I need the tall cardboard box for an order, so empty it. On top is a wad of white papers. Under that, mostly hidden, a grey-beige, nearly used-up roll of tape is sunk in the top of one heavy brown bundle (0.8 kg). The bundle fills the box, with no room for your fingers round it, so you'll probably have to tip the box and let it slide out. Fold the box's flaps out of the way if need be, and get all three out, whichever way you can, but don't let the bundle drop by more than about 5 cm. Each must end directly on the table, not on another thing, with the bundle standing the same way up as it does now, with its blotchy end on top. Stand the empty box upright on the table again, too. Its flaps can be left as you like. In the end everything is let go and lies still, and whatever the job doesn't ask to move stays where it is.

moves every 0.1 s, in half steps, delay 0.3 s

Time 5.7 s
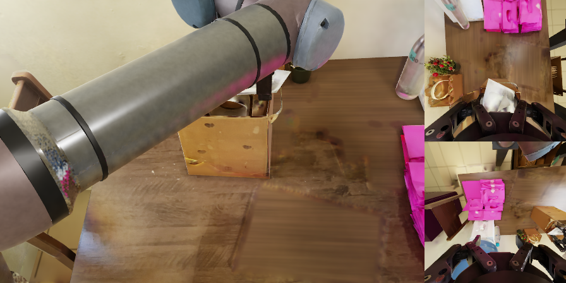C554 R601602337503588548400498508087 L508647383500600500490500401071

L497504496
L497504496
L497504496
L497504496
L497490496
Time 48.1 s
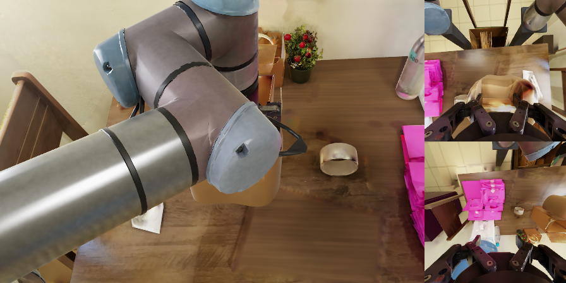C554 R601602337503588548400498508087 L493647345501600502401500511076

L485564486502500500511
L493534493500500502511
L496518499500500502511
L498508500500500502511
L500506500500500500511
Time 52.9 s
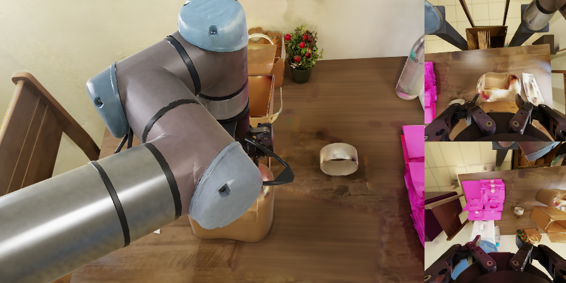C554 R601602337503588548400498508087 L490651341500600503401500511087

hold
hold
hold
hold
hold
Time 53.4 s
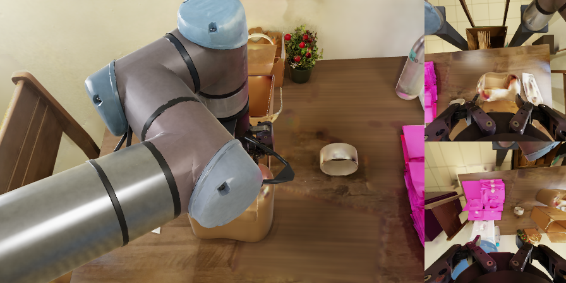C554 R601602337503588548400498508087 L490650341500600503401500511087

hold
hold
hold
hold
hold
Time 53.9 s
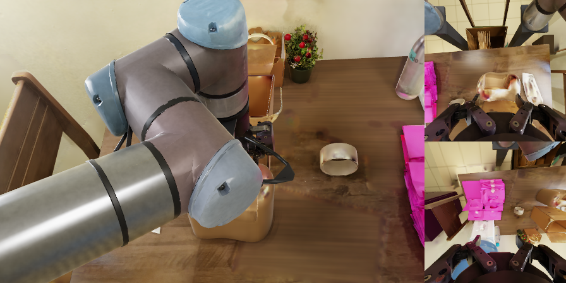C554 R601602337503588548400498508087 L490650341500600503401500511087

hold
hold
hold
hold
hold
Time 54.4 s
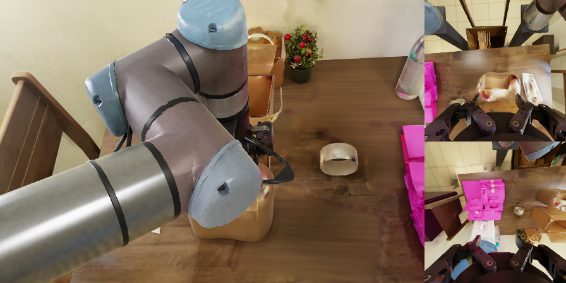C554 R601602337503588548400498508087 L490651341500600503401500511087

done
